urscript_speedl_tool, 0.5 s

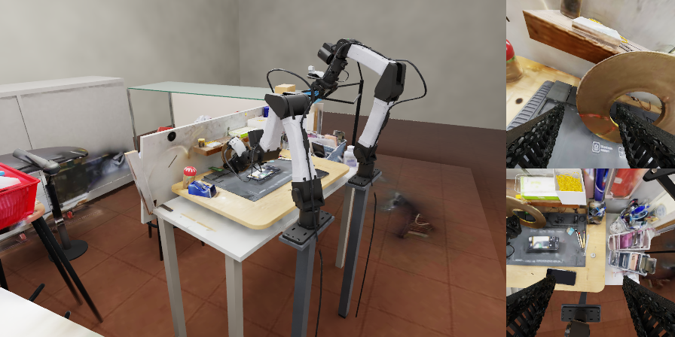R 292 234 1368, -36 89 29, 63 0 78, 94. L -98 475 1200, -71 38 59, 50 -30 81, 73. Camera 549, 0 39 92, 100 0 0

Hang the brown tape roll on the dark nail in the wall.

speedl(in_tool([0.000, 0.000, 0.000, 0.00, 0.00, 0.00]), a=5) # right
rq_move(0) # right
speedl(in_tool([0.001, -0.001, 0.024, 0.00, 0.00, 0.00]), a=5) # left
rq_move(58) # left
